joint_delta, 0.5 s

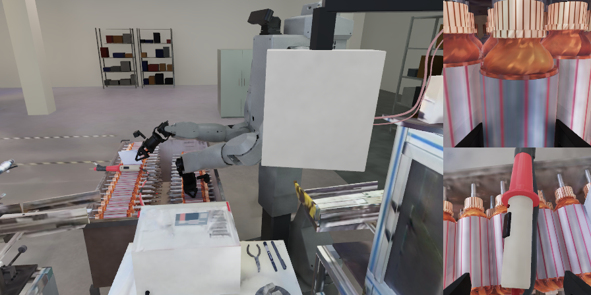R joints -10 -5 2 91 -29 -50 -33, 687 -284 164, 69 -22 -69, -32 -95 -2, 67. L joints 48 15 -91 -69 -46 -44 48, 441 -123 -16, -25 -25 -93, 20 93 -31, 48. Camera 765 1237 747, -32 -88 -34, -94 34 0

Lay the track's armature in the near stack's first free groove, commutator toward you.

R500500500500500500500501 L501501503500498498499515
